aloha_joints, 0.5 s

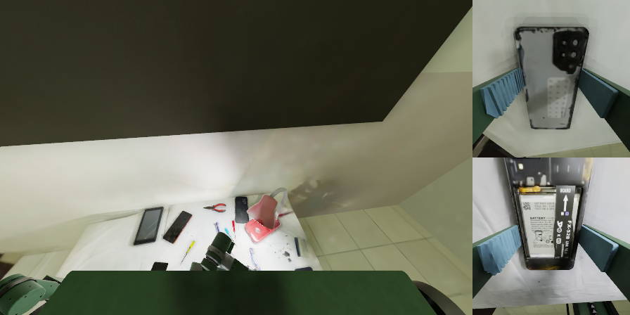R joints 109 -111 -148 -84 7 107 71, 224 101 28, 2 8 -100, -15 -99 -9, 73. L joints -28 -49 71 -136 -36 75 -2, 176 594 24, 0 0 -100, -27 -96 0, 70. Torso joints 543. Base. Camera 139 1 786, 75 0 -66, 0 -100 0
[-0.490, -0.860, 1.238, -2.371, -0.637, 1.315, -0.040, 0.82, 1.902, -1.939, -2.582, -1.471, 0.126, 1.867, 1.245, 0.85, 0.543, 0.000, 0.000, 0.000]

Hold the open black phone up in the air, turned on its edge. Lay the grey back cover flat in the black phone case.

[-0.553, -0.836, 1.304, -2.415, -0.614, 1.380, -0.119, 0.76, 1.791, -1.740, -2.516, -1.765, 0.224, 1.711, 1.187, 0.70, 0.543, 0.000, 0.000, 0.000]
